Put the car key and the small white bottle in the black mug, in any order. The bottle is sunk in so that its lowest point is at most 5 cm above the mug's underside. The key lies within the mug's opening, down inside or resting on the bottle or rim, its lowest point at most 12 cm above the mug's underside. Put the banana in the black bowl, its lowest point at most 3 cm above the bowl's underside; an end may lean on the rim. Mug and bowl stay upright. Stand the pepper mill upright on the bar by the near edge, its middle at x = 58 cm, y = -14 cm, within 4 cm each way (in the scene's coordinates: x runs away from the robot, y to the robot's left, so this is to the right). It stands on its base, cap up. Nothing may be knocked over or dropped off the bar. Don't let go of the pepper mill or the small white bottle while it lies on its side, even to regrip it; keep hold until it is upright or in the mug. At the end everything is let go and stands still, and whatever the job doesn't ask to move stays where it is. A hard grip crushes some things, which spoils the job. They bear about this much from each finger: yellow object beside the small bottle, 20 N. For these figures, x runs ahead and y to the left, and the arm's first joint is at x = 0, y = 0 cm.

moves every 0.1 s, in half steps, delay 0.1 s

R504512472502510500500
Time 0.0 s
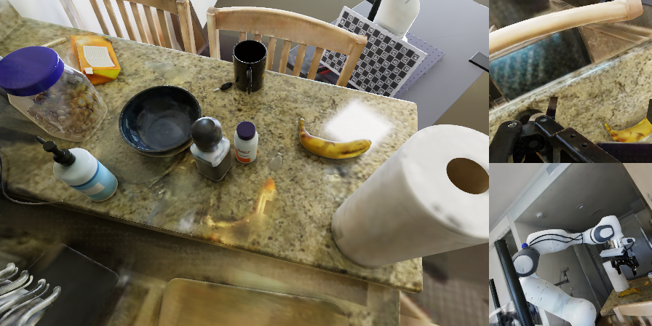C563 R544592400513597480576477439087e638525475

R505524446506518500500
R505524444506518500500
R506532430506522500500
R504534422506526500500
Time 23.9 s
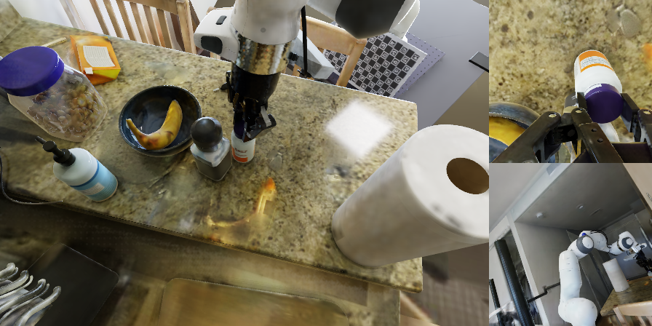C563 R499612324486599493544500410038e590528415

R516382607
R521386625
R526398636500494496490
R531420630500494496490
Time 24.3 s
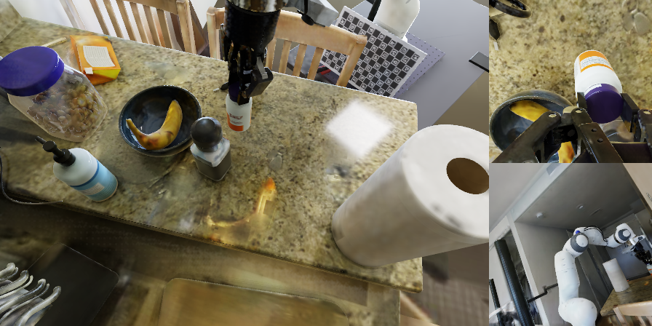C563 R497596337486599494543501410038e595523423

R535436620500494496490
R536450608500494496490
R536460604500494496490
R534466606500494496490
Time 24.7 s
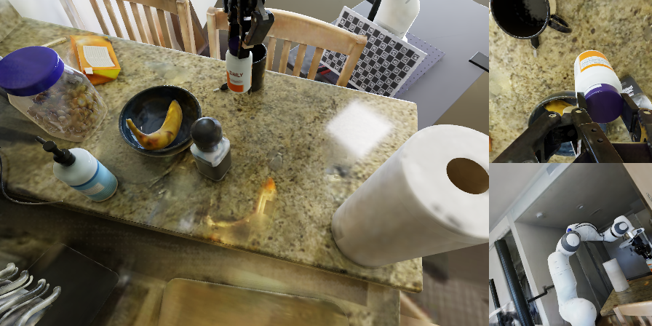C563 R498587352486599494543501410038e601520432

R532470606500494496490
R532480606500494498490
R533490598500494498490
R533498586500492498490
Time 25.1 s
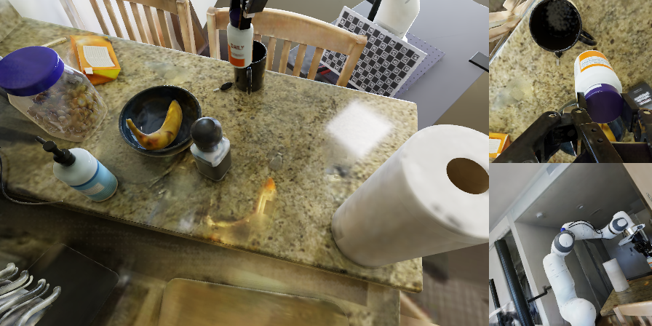C563 R498583366486599494543501410038e606518438

R534502574500492498490
R531502554500492498490
R528506544500494500490
R524510535498494500490
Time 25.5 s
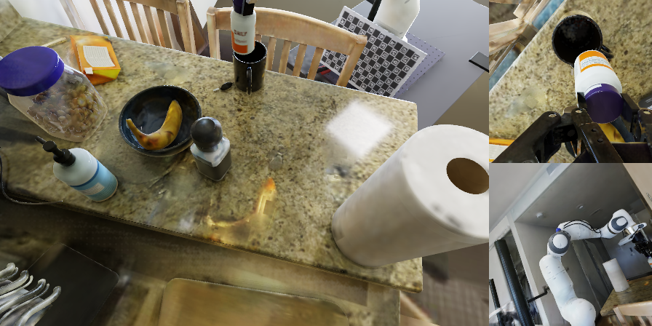C563 R500584374487599495543501410038e609517442

R522512531498494500490
R518512529498494500490
R516510529498494502490
R517508527498494502490
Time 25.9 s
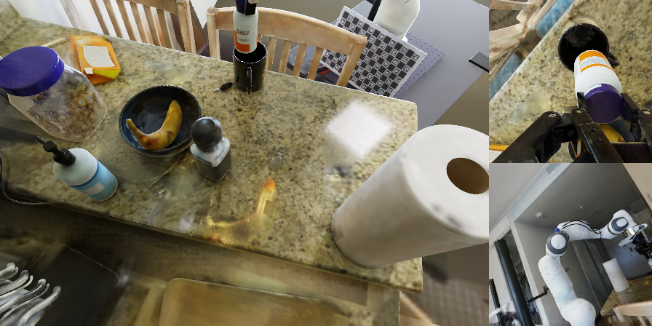C563 R500586377488599495543501410038e610517444

R517508527498494502490
R517504523498492502490
R515500519498492502490
R515498515498494502490
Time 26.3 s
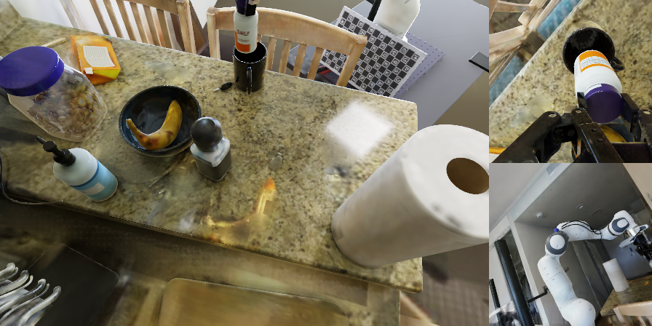C563 R501588379488599496543501410038e611517444

R515496513496494502490
R515496511496494502490
R515496511498494502490
R513496511
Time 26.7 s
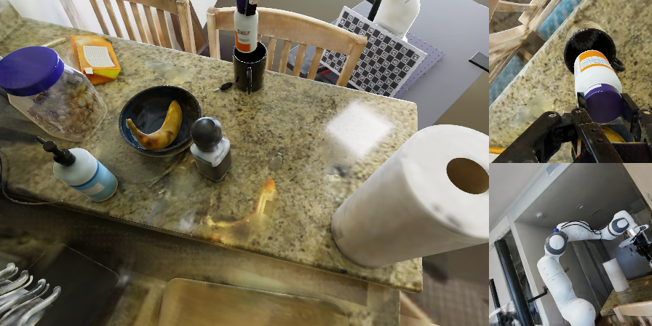C563 R501588379488599495544501410038e612517445

R512496507
R506498502
hold
R500502496
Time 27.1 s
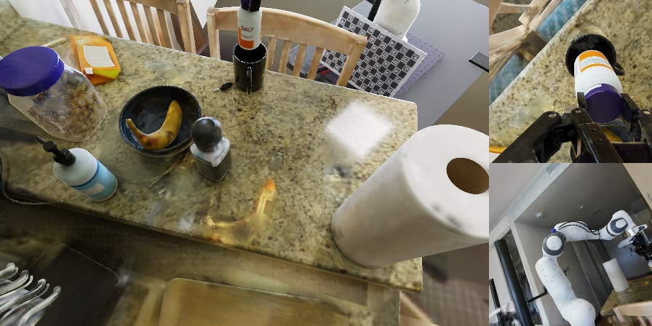C563 R503587381488599494546500411038e614517447

R498502496
R496502496
R496500498
R496500498
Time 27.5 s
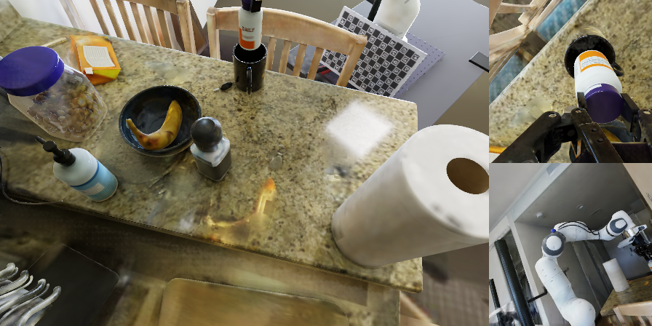C563 R503588381488599494546501411038e614517447

R496502498
R496502498
R496500498
R496500498
R496500498
R496498498
R498498498
R498496498
R498496498
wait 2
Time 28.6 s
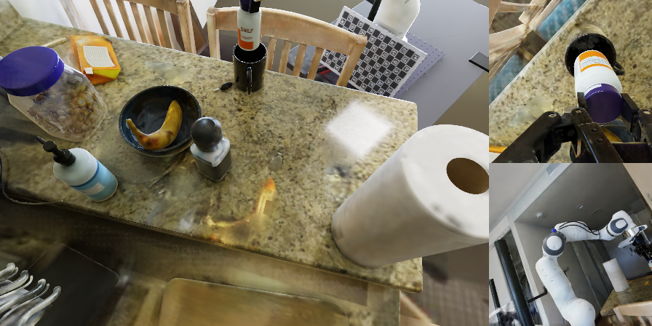C563 R502587380487599494546501411038e613517447

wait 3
R506514500
R510528501
R510552501
R510570501
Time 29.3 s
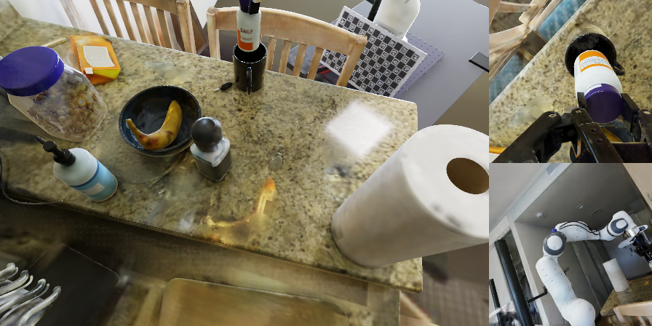C563 R502590380488599495546501411038e613517446

R508588500
R508590500
R508572502
R508562502
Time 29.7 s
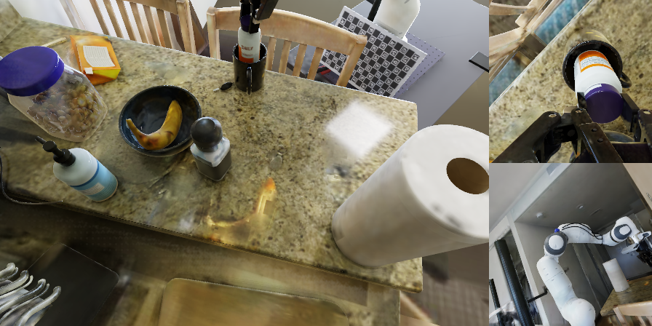C563 R503602380489599495546501411038e611517445

R506552502
R506546502
R506538504
R508532504
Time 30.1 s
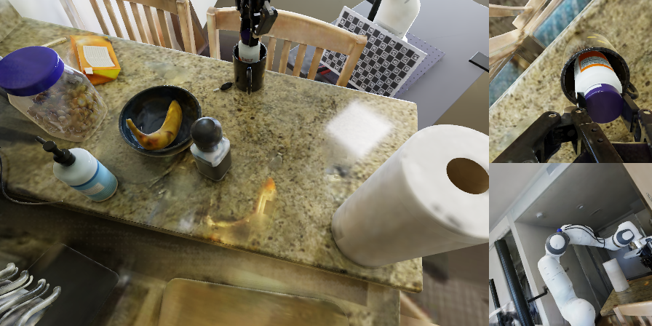C563 R503608380489599496546501411038e610517444

R508528502
R506526502
R506526502
R506524502
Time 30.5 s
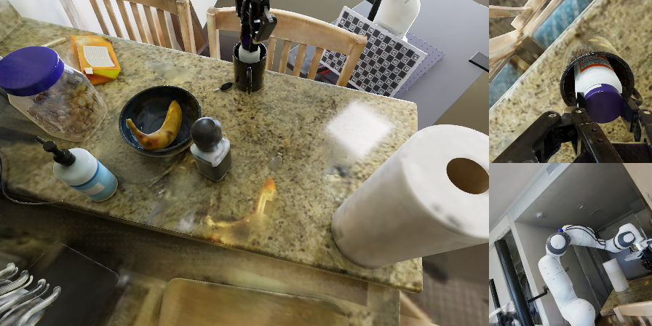C563 R503611380488599495546501411038e610517443

R506524502
R506524502
R506520502
R506514502
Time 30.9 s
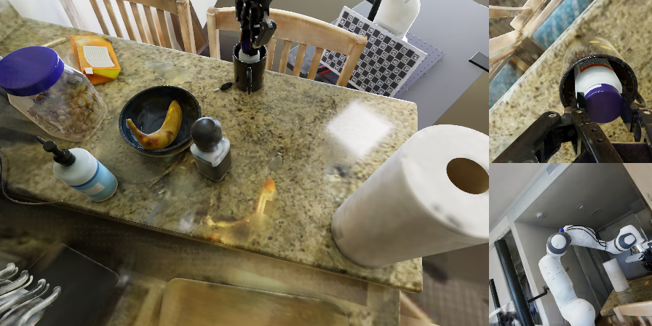C563 R503614380488599496546501411038e609517443

R506510502
R506506502
R506506502496502502514
R506506502496502502514
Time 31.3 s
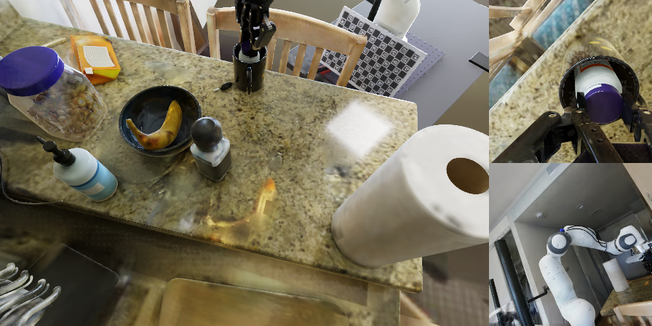C563 R502614380488599495546501411038e609517443

R508504504496502502514
R508502504498500502510
R510498505
R508496502
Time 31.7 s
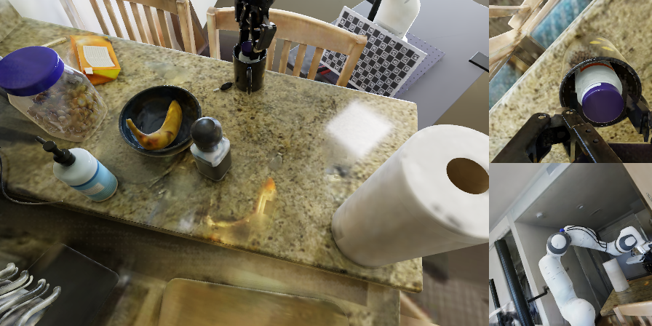C563 R503615380487599494545501411052e610517443

R506496500
hold
hold
hold
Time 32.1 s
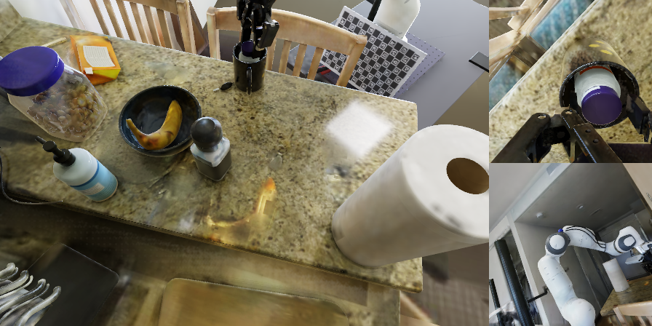C563 R504615380487599494546500411053e611517444

hold
hold
hold
hold
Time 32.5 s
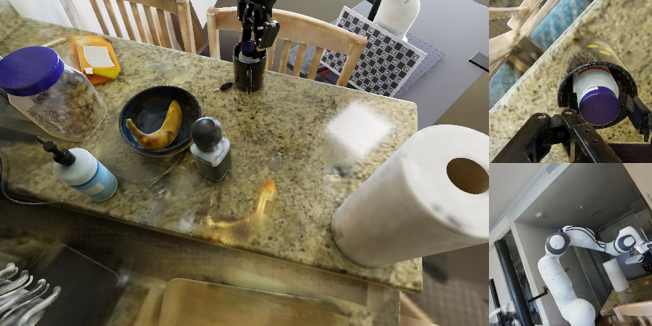C563 R504615380487599494546500411053e610517444

R496502502
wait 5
R498476500
R498450500502500498500
R484438493505498490500
R474432491509498482500
R451460479513496475500
R430492468516492469500
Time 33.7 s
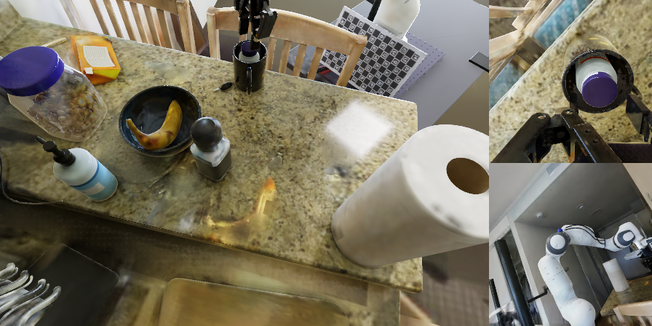C563 R501606380491600497546502411053e607518441

R436514464514492471500
R436544462514492469495
R440560463514492467495
R448560467514492467500
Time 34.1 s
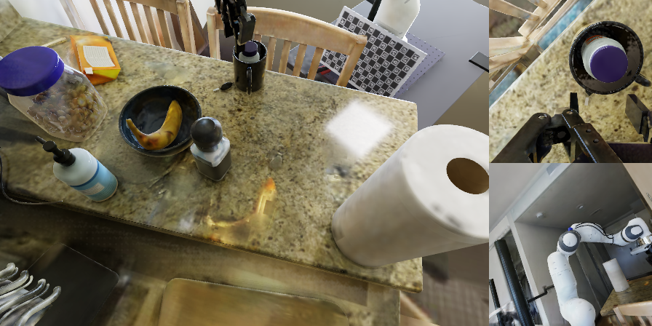C563 R493611377503600505548503412048e595522431

R456562471512492469500
R465558476510492470500
R475550481508494472500
R481540485505494474500
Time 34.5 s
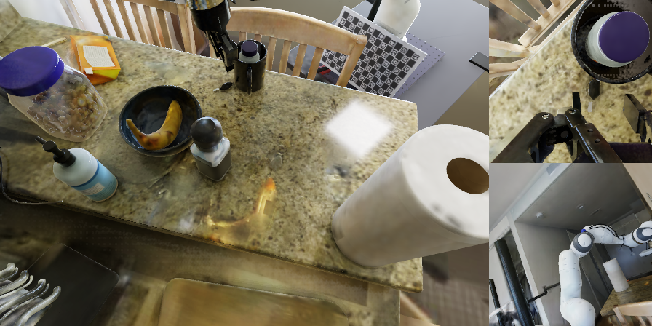C563 R488622375515598514551504414048e582529420

R487524485501496480500
R491516487499496484500
R497512488499498486500
R501510490497498486500
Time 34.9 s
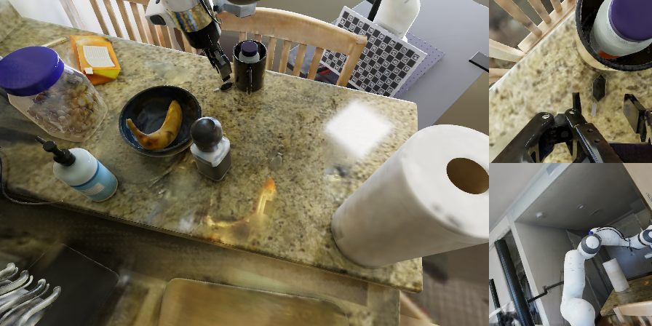C563 R486627374520596517552505415048e576534416

R503510490497498486500
R503510490497498486500
R503510490497498486500
R505510490497498488500
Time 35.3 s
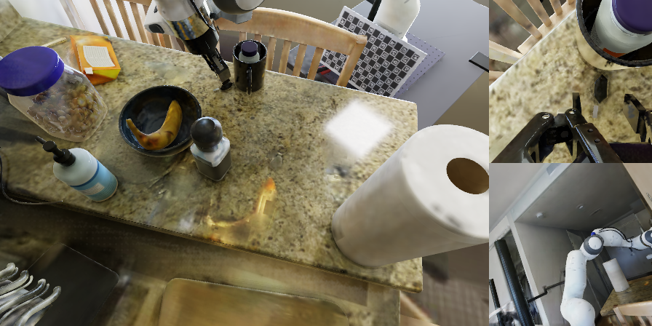C563 R485630374523595519552505415048e574537414

R505506490495498488500
R505500490495498490500
R505494490495498490500
R507492490494498492500
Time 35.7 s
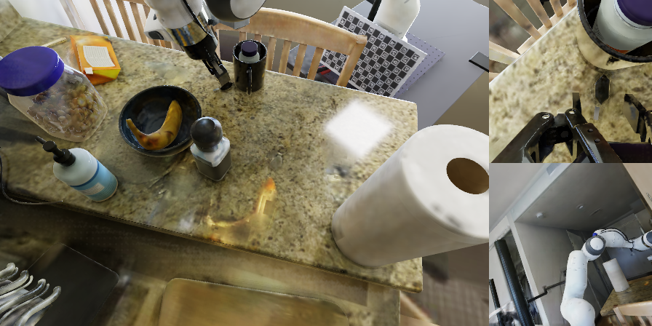C563 R485631374524595520553505415048e573538413

R506492492494498492500
R506492492492498492500
R504494492494500492500
R502496494496500496500
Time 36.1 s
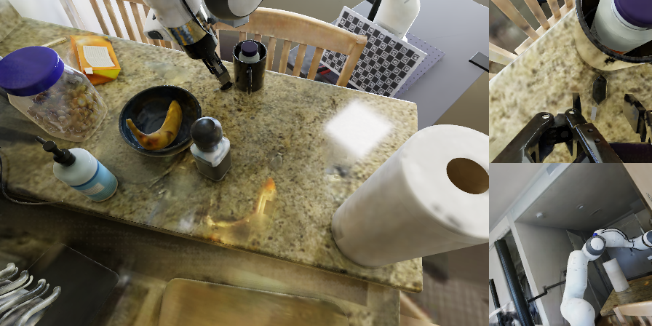C563 R486630374526595518553502415048e572539413

hold
hold
hold
hold
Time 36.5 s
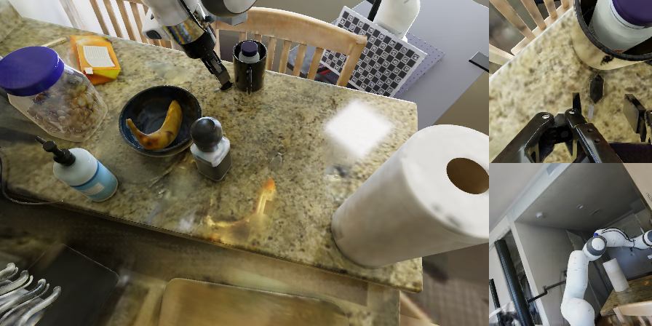C563 R486630373527595518553500415048e571539413

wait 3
R506516504500504500500
R510534507500510500500
R514546509500510500500
R514552509500508502500
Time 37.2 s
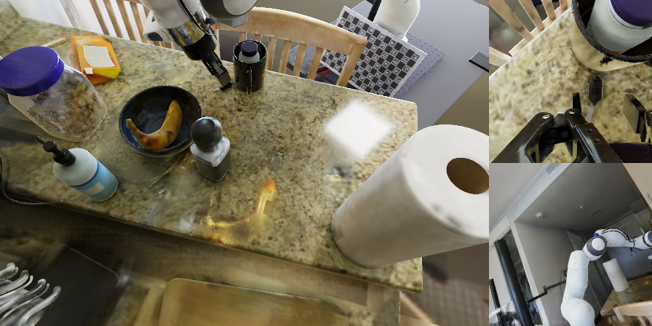C563 R487633373529594517552500415048e571539413

R510544507500506502500
R508532504
R506520502500504504500
R504512502500504506500
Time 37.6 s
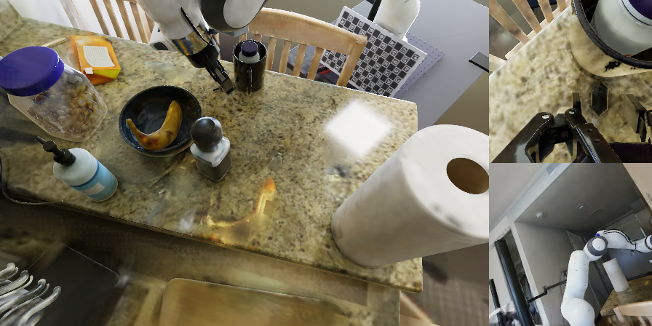C563 R488638374530594517551499414048e571540413

R502508500500504506500
R502506500500504506500
R504506500500504504460
R504506500500504504460
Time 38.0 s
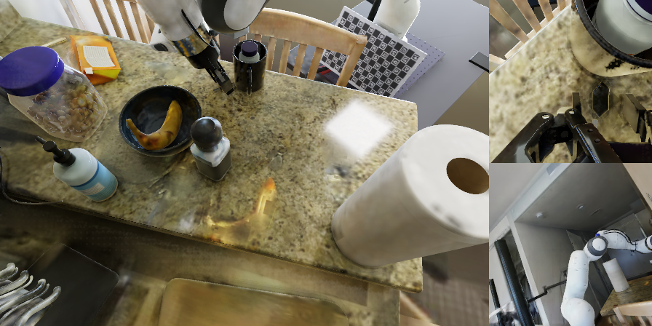C563 R488638374529594517551500414046e571540413

R506504502500504504460
R506500500500502504463
R508496500500500502472
R506496500500500500481
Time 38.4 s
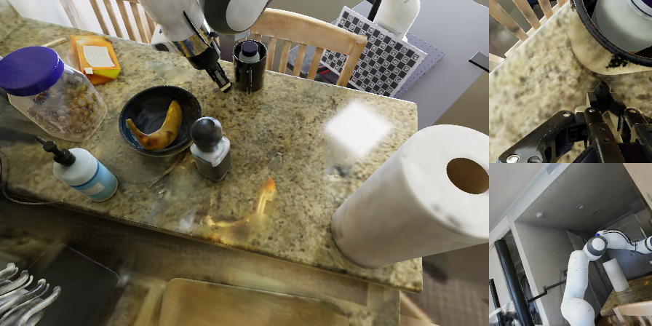C563 R488639374528595516550500413017e571539413

R504496502500500500483
R498498504500500500483
R498498504500500500483
R496498502
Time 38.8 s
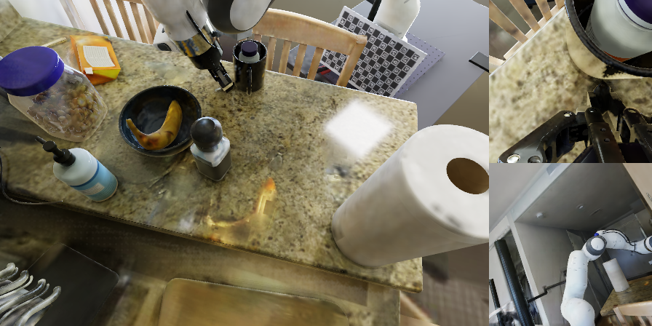C563 R489639374528595516550500413017e572538414

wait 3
R492476496
R484454491
R477414487
R473382484
